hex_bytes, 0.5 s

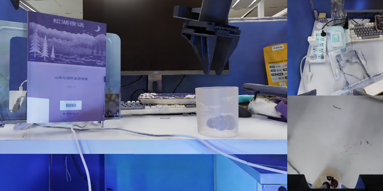R 149 -58 389, -15 92 37, 93 0 36, 29. L -303 -198 377, 1 67 75, 100 0 -1, 74. Camera 73, 0 -1 100, 100 1 0

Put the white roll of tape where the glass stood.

9DBA3D98C6D788CA683F280080080080080080000E
